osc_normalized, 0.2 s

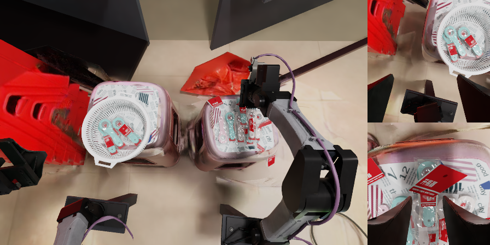R 474 -231 83, 52 4 -86, 9 -100 1, 41. L 155 337 393, 73 19 -66, 25 -97 0, 87. Camera 156 -13 806, 27 3 -96, 11 -99 0

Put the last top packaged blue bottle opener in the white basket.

[-0.016, -0.006, -0.082, -0.005, 0.039, -0.002, 0.03, 0.000, 0.000, 0.000, 0.000, 0.000, 0.000, -1.00]
